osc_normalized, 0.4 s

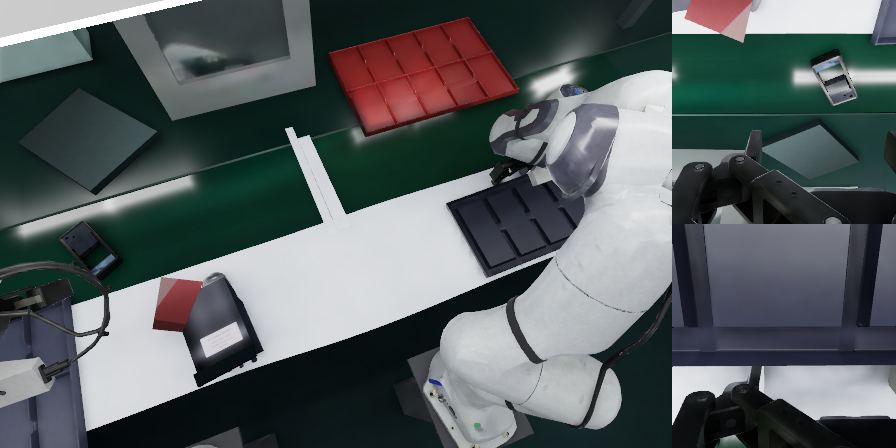R 428 -686 0, -1 1 -100, -2 100 1, 88. L 346 356 392, 48 0 -88, 2 100 1, 88. Camera 65 -22 957, 38 -14 -91, -34 -94 0

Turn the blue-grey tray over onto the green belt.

[-0.227, -0.006, -0.007, 0.000, -0.010, -0.016, -1.00, 0.000, 0.000, 0.000, 0.000, 0.000, 0.000, -0.99]
